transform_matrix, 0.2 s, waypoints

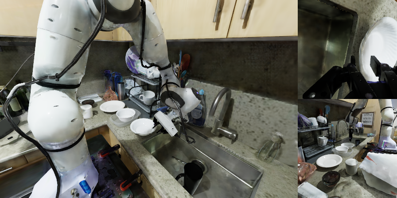R 437 -3 228, -13 54 -83, -13 82 56, 30. Camera -14 -397 702, 63 66 -41, 73 -69 2
matrix: -0.984 -0.126 -0.128 0.437 -0.176 0.821 0.543 -0.003 0.037 0.556 -0.830 0.228; gripper: 0.030

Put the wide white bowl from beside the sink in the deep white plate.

matrix: -0.984 -0.133 -0.116 0.442 -0.176 0.810 0.560 -0.002 0.020 0.571 -0.820 0.230
